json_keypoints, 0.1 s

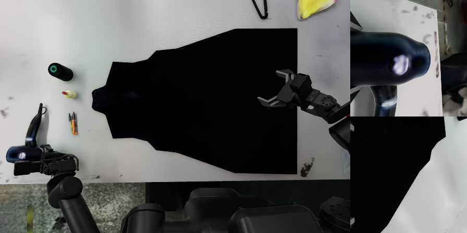R 407 -187 266, 42 52 -74, 83 -55 9, 106. L 101 702 48, 7 70 -71, 100 -9 1, 73. Camera 287 202 968, 0 -9 -100, 2 -100 9
{"right": {"points": [356.3, -249.3, 355.3, 354.8, -152.8, 260.3, 459.5, -221.7, 272.0]}, "left": {"points": [92.9, 618.2, 132.9, 147.5, 698.0, 47.9, 54.6, 706.4, 47.3]}}

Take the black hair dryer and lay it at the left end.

{"right": {"points": [356.4, -249.5, 355.2, 354.5, -152.7, 260.2, 459.7, -221.9, 271.7]}, "left": {"points": [92.4, 618.9, 129.9, 126.2, 700.8, 44.9, 74.2, 705.6, 44.8]}}
